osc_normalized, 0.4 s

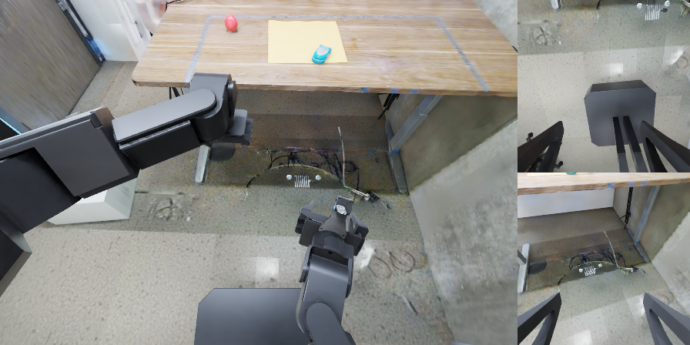R 406 -131 63, 83 -31 -46, -34 -94 4, 82. L 561 105 105, 9 0 -100, -9 -100 -1, 78. Base. Camera 222 23 545, 51 1 -86, 0 -100 -1

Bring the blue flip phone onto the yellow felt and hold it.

[-0.061, 0.033, 0.032, 0.019, -0.035, -0.054, -0.66, -0.059, -0.160, 0.000, -0.003, 0.034, -0.013, -0.57, 0.000, 0.000, 0.000]
